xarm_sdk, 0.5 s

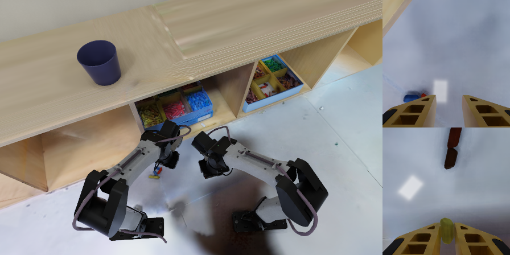R 183 -59 62, 4 8 -100, 22 -97 -7, 10. L 240 104 65, 14 -9 -99, -44 -90 2, 22. Camera -99 31 913, 50 -3 -86, -6 -100 0
right.set_servo_cartesian([182.5, -59.4, 61.9, -175.9, -3.5, 12.3])
right.set_gripper_position(93)
left.set_servo_cartesian([240.1, 104.0, 64.8, 179.0, -9.4, -25.7])
left.set_gripper_position(198)

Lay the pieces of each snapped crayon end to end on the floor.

right.set_servo_cartesian([152.6, -35.6, 30.1, -175.6, -0.2, 3.4])
right.set_gripper_position(0)
left.set_servo_cartesian([241.8, 126.0, 59.3, 180.3, -11.1, -33.2])
left.set_gripper_position(207)
